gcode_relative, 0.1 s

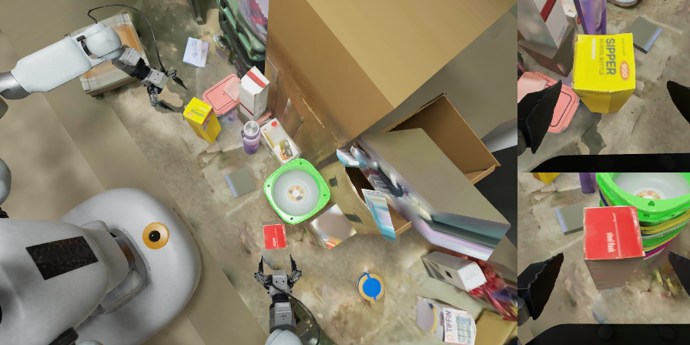R 421 -303 340, 42 61 -67, 83 -56 1, 92. L 468 346 343, 31 -59 -74, -90 -45 -2, 92. Camera 434 -171 1361, 10 13 -99, 81 -59 1

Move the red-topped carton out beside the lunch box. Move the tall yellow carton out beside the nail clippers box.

T1 G91 G1 X1.6 Y-2.1 Z-0.7
T2 G91 G1 X1.4 Y1.1 Z0.0 A0.2 B-0.1 C-0.2 S92.2
